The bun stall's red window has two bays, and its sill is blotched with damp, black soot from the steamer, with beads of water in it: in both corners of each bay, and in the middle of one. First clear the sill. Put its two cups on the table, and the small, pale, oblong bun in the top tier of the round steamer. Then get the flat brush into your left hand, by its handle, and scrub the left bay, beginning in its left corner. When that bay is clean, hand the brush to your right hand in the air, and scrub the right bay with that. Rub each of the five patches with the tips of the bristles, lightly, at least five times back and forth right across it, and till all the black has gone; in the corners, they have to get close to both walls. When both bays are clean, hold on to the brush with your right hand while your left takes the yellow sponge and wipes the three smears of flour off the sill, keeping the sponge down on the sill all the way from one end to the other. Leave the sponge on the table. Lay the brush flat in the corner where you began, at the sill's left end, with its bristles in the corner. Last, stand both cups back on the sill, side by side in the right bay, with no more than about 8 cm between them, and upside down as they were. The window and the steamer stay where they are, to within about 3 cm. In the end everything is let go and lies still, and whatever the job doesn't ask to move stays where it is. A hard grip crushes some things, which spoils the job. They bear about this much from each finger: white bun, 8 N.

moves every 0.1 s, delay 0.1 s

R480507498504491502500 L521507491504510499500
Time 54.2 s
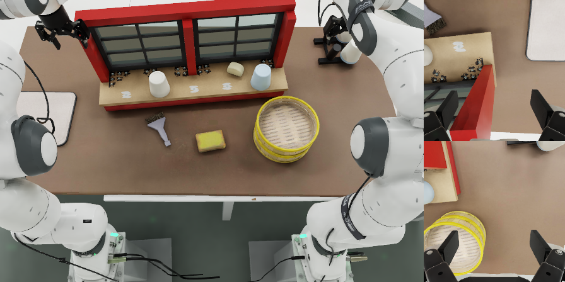C564 R604709435498600496600502500088e599650320 L387709432505600496600495500088e393650316

R461514497508482504500 L542513481508520497500
R444520494512474506500 L561519472512529496500
R435523487514470507500 L571520462514533495500
R435522481515469507500 L571519461515534494500
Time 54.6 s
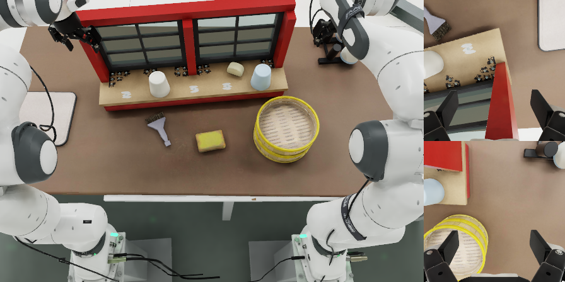C564 R594713438496600503598504518088e598649318 L398713432507600501598493480088e394649311

R438521478515469507500 L568519464515534494500
R440521478515469508500 L565520475515534494500
R441521480515469508500 L563521486515534494500
R443522482515471507500 L562522496515533494500
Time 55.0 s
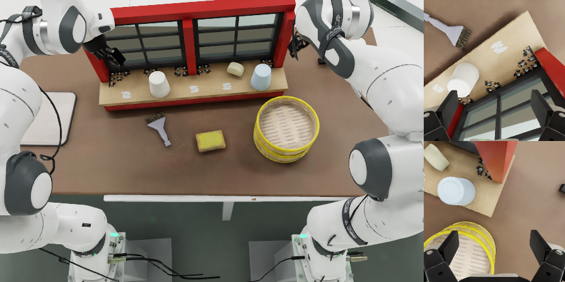C564 R573720437486598514587505549088e596647309 L419719424515598511584493446088e395647298

R445523484514472507500 L560523503514532494500
R455528488511478506500 L551527506512526495500
R464531492509483505500 L543532508509521496500
R476536498506490503500 L532540511506513497500
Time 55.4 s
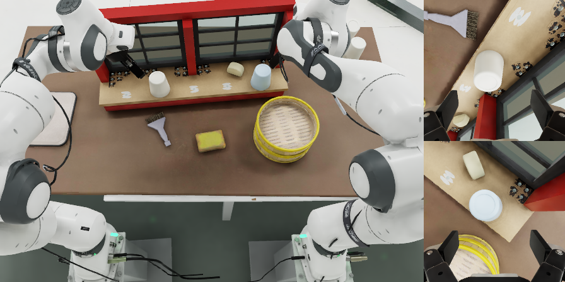C564 R556728435476595521571502571088e594647306 L436727425525595517563498422088e396647297

R482541503504495502500 L525547512503507498500
R489531504502497502500 L517535510502504499500
R493519504501498502500 L511521506
R497507502501499502500 L507507503
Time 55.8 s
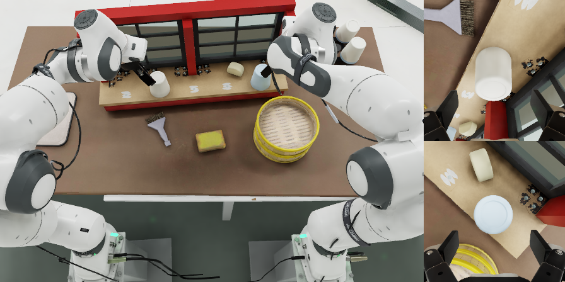C564 R551739435475594522567500575088e593647308 L443739427526595518557500418088e397648303

R497499501502499503500 L505499501
R497496500502499503500 L504496500
R498496500502499502500 L504496500
R499497499 L504497500
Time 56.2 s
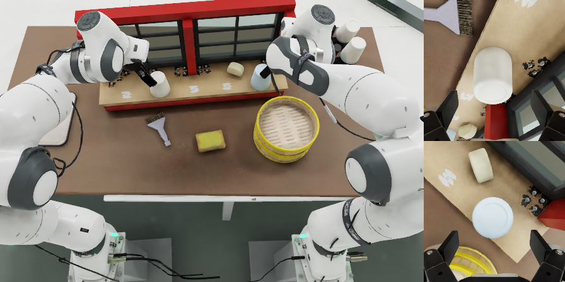C564 R550740436474594523566500575088e593647310 L444740428527595518556500417088e397648304

R500498498 L503497499
R500498497 L501498499
R501499497 L499499498
R501499497 L498499498
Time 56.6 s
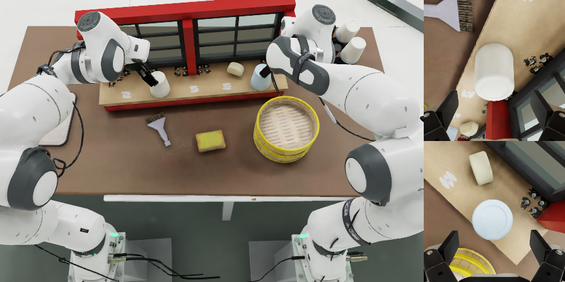C564 R550740436473593523566500575088e593647310 L445740428528594519556500417088e397648304

R501500497 L498499498
R501500498 L499499498
L500499498
L500499498
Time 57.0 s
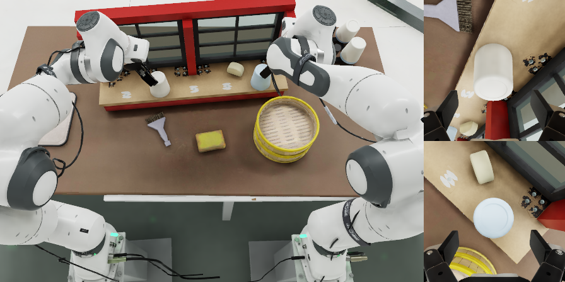C564 R550740435473593524566500575088e593647309 L444740428528594519556500417088e397648304

L500500498
L499501498
L499501498
hold
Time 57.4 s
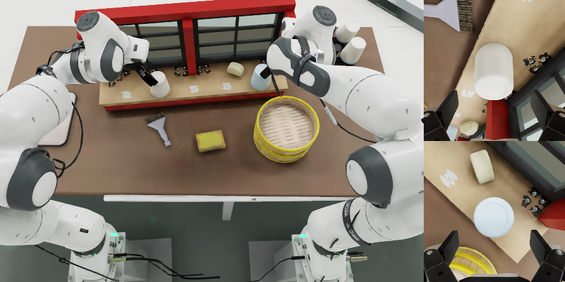C564 R550740435473593524566500575088e593647309 L444739428528594519555500417088e397648304

hold
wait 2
R497511503 L503511503
R494522506 L507522505
R491532508 L510532508
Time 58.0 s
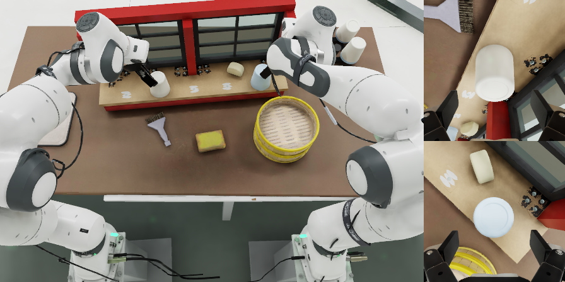C564 R550740435473593524566500575088e593647309 L444740428528594519556500417088e397648304

R488539511 L512538511
R488538512 L513539514
R488534512 L513537516
R491523510 L510526515
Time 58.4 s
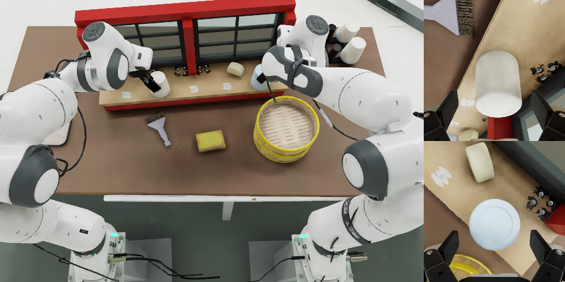C564 R548749437474593524566499575088e592648313 L446748428528594519556500417088e398648306

R494513507 L508517513
R495505506 L506509511
R496501505 L506505510
R496499505500499501460 L506503510500500499460
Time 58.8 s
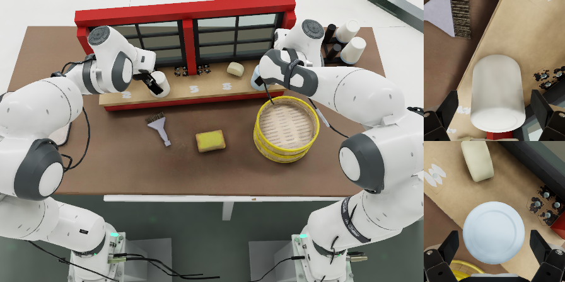C564 R547754438474593524566499575088e592649317 L447753429528594519556500417088e399649310

R496498505499499501460 L506502510499500500460
R496498505499499501460 L504501509499500500460
R496497505499499500460 L502500507499500500460
R497498504499499500460 L500501504499500500460
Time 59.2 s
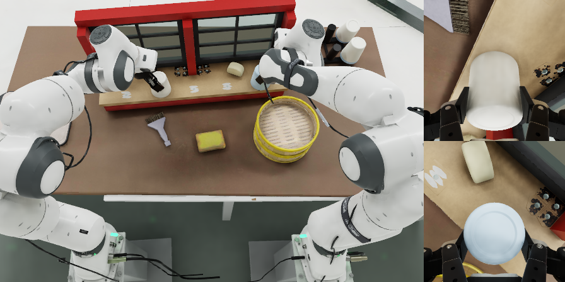C564 R547753438473593524566500575064e592649317 L449753430528594519556500417062e400649311

R497499503499499500460 L499501502499500500460
R499483502499500500460 L498485500499500500460
R501467502 L497469498
R520460496499504500490 L485467481499505500490
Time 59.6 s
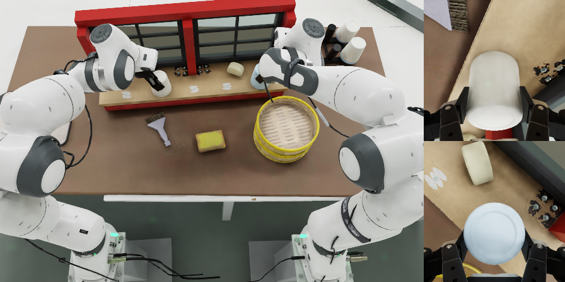C564 R546752439473593525566499575064e592649316 L449752431529594519556500417062e400649311

R540458490498507500490 L471469462499508501490
R563467484498512499490 L456482441500512501490
R576477480498515499490 L447493426500514501490
R578495483498516499490 L445510418500515500490
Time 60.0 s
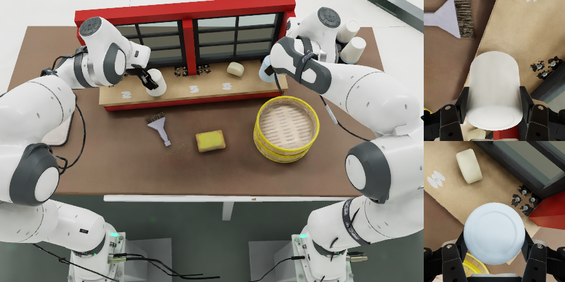C564 R557741439473593527570499572064e594647310 L443745425530594515547499412062e397648304

R575509488497516499490 L447521415500515500490
R568527499497515499490 L451532417501514499490
R563540511498514499490 L455538420501514499490
R560549521499513499490 L465542436501510499490
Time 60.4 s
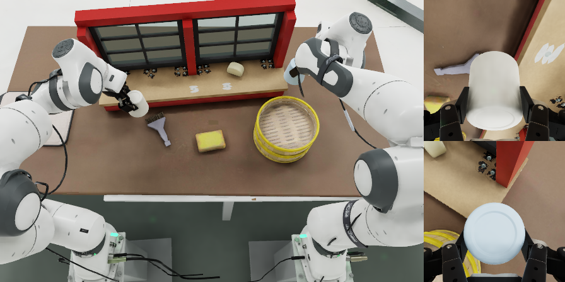C564 R579742436478593530580500560064e597647305 L427753405531594509532499405062e391648289

R557556528499512499490 L475542452502507499490
R544558526499509500490 L487537471502503500490
R531557522499506500490 L494531482
R516547516499503500490 L499519490
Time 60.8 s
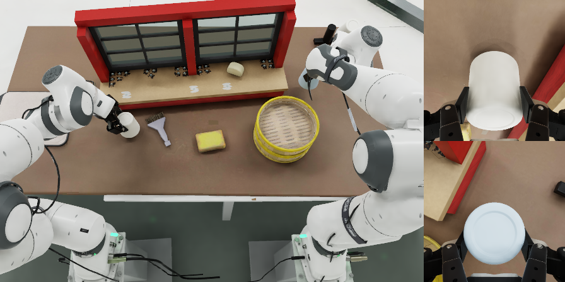C564 R595758441482593532587500550064e598648314 L419766393533594507525499403062e389649283

R507537511 L501510494
R502521508 L501505497
R500509507 L502503497
R499502506 L501503497
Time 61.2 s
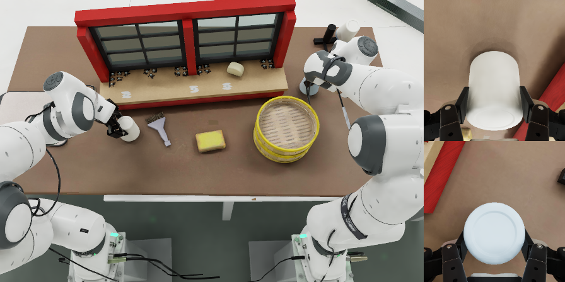C564 R599769442483593532588500548064e598650322 L419768392532594508525499403062e389649283

R498499506 L501503497
R498499506 L501503497
R498499505 L501502498
R499500505
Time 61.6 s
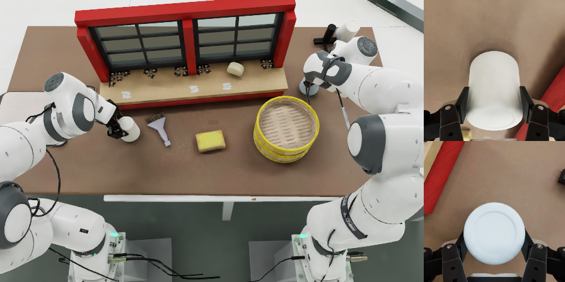C564 R598769443483593532588500548064e598650322 L419769391532594508525500403062e388649283

R500501504
R501502503
R501503502
R501502500
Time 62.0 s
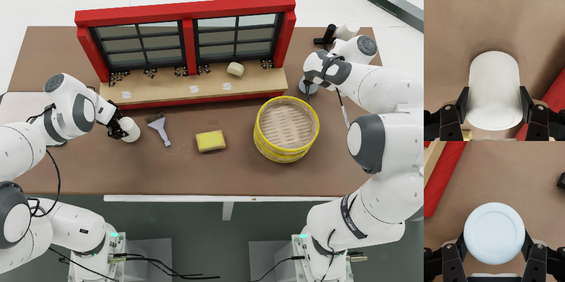C564 R598769444482593532587500548064e598651323 L419769391532594508525500403062e388649283

hold
hold
hold
hold
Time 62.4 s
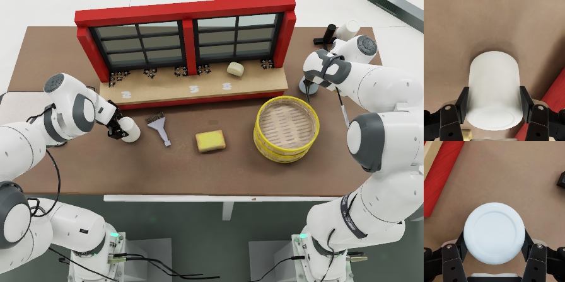C564 R598769444482593532588500548064e598651324 L419769391532594508525500403062e388649283

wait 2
R500502499 L500502500
R500505499 L500505500
R500505499 L500505499
R500505499 L500505499
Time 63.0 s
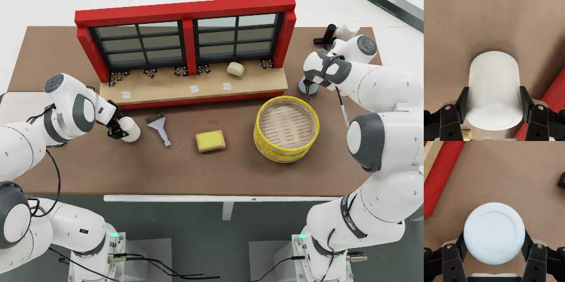C564 R598770444482593532587500549064e598651324 L419769391533594508525500403062e388649283

R501504499500500499525 L500504499500501500525
R501503500500500499525 L500503500500501500525
R501503500500500499525 L499502500500500500525
R501502500500500499519 L499502500500500500519
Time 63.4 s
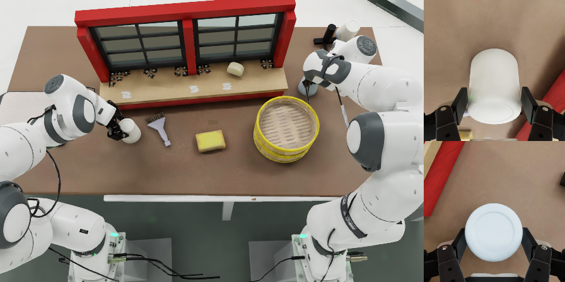C564 R598770444482593531587501549077e598651324 L419770391533594508524500403075e388649283

R504485495500500499505 L493484498499500500505
R507467490 L487465496
R498454483501497500500 L483444498499493501500
R489444475502494501500 L478428500499487502500
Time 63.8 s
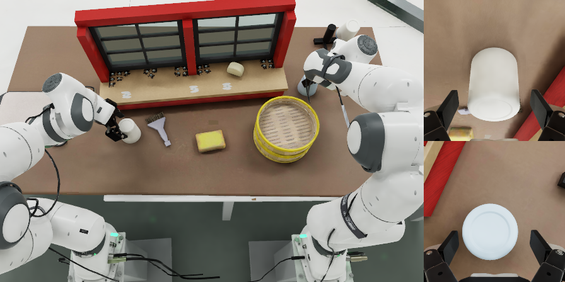C564 R598768444482593532587501549088e598650322 L419767391534594508524499403087e388649282

R468445468504488502493 L478417503499476504500
R451452463505483502493 L479415504498469506500
R437459459506481502488 L480416505497465508500
R430463458506480504494 L480418505496463509500
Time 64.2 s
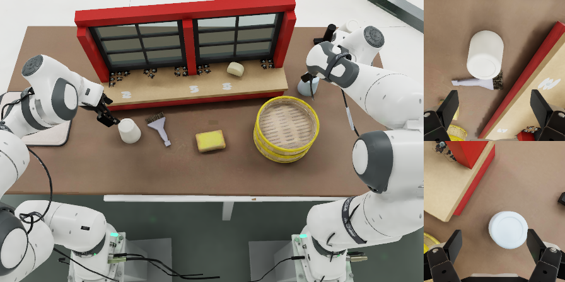C564 R589753440476591533581500559081e598647311 L415745395532594514545498411087e389652271

R430465459507479504490 L479420507495462509500
R432465460507479505495 L477421508494461508500
R436468468507480505491 L480445505495471507500
R437471476506480505495 L483469501496482507500
